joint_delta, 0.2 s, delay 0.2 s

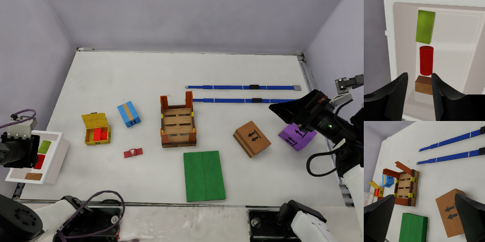R joints -24 57 38 -8 -50 22, 300 -287 216, 83 47 -29, 18 -74 -65, 91. L joints 49 75 43 -31 9 52, 181 529 71, 41 25 -88, 1 -96 -27, 34. Camera 9 3 706, 45 1 -89, 2 -100 -1

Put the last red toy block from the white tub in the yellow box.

R500500500500500500501 L499511493499509500499
